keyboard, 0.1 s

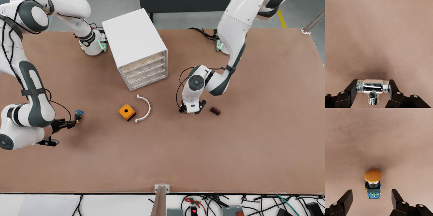R -577 854 226, 6 89 45, -99 -1 14, 70. L 128 907 327, -3 100 2, -59 0 -81, 57. Camera 933, -2 94 34, 100 2 0

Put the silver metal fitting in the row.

L> f2 x40
